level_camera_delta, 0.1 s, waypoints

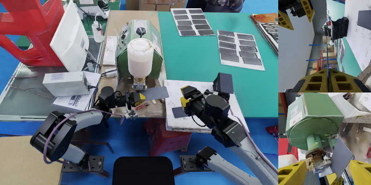R 215 564 364, -39 32 86, 21 95 -25, 57. L 36 640 385, 99 2 17, -3 100 5, 2. Camera 868, 2 84 55, 100 -2 0

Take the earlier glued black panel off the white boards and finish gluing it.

R500501499501499501499 L506509451499485500498
